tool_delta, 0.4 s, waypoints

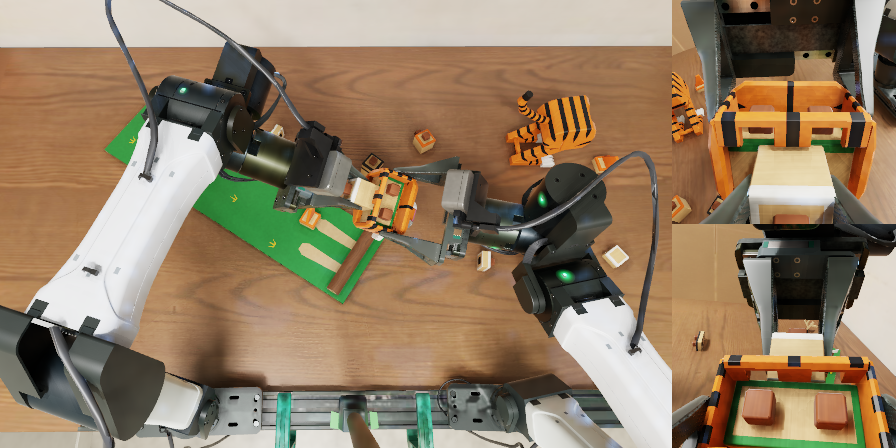R 76 482 193, -97 8 24, 22 -20 96, 78. L 27 484 209, 89 41 -19, -29 19 -94, 31. Camera 784, 0 95 33, 100 0 0

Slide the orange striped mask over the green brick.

R524487511509506495459 L494505516495500498469
